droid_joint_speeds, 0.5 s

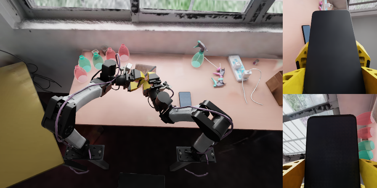R joints 48 95 36 66 26 98, 352 -29 233, 93 36 10, 2 22 -98, 79. L joints -25 91 60 8 55 -67, 323 8 241, 13 -96 -23, -2 -24 97, 81. Camera -169 8 943, 51 -1 -86, 2 -100 2

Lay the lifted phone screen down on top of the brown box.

[0.00, -0.01, 0.00, 0.00, -0.01, 0.00, 0.00, 0.00, 0.00, 0.00, 0.00, 0.00, -0.01, 0.57]
